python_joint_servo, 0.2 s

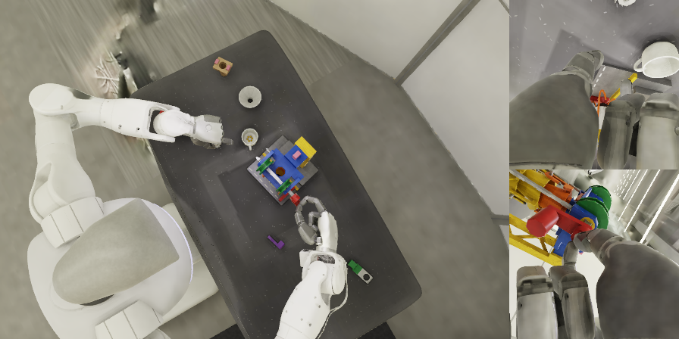R joints 95 -50 -15 78 -35 16 16, 529 -92 279, -25 90 -37, -96 -17 22, 0, tips -42 -94 187, -39 -97 187, -23 -77 97, -4 -81 91, 15 -88 82. L joints 33 -71 43 114 -120 20 -4, 418 223 115, 14 -9 -99, 95 -27 15, 38, tips -46 74 198, -44 121 198, -21 75 100, -1 76 94, 18 83 84. Camera 385 -87 1322, 8 14 -99, 87 -50 0
right.servo_j([1.655, -0.867, -0.268, 1.357, -0.618, 0.271, 0.275])
right.gripper.move(0.000)
right.move_thumb(-0.042, -0.094, 0.187)
right.move_index(-0.039, -0.097, 0.187)
right.move_middle(-0.023, -0.077, 0.097)
right.move_ring(-0.004, -0.081, 0.091)
right.move_little(0.015, -0.088, 0.082)
left.servo_j([0.571, -1.241, 0.743, 1.992, -2.090, 0.352, -0.077])
left.gripper.move(0.038)
left.move_thumb(-0.046, 0.074, 0.198)
left.move_index(-0.044, 0.121, 0.198)
left.move_middle(-0.021, 0.075, 0.100)
left.move_ring(-0.001, 0.076, 0.094)
left.move_little(0.018, 0.083, 0.084)

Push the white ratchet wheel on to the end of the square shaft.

left.servo_j([0.623, -1.184, 0.658, 1.971, -2.256, 0.575, -0.109])
left.gripper.move(0.042)
